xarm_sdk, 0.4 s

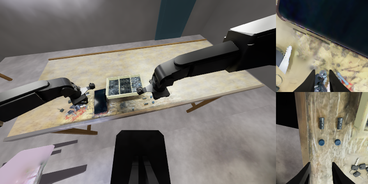R 419 -69 96, 0 0 -100, 97 24 0, 31. L 419 366 17, -1 1 -100, -76 -66 0, 20. Base. Camera 220 27 478, 51 0 -86, 0 -100 0
right.set_servo_cartesian([419.1, -69.1, 95.6, 179.9, -0.3, 103.6])
right.set_gripper_position(265)
left.set_servo_cartesian([419.4, 366.0, 16.7, -179.8, 0.8, -49.0])
left.set_gripper_position(173)
base.move(0.0, 0.0, 0.0)

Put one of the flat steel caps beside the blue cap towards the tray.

right.set_servo_cartesian([419.1, -69.0, 95.6, 179.8, -0.3, 103.6])
right.set_gripper_position(274)
left.set_servo_cartesian([420.1, 366.4, 13.0, -179.3, 0.3, -49.5])
left.set_gripper_position(181)
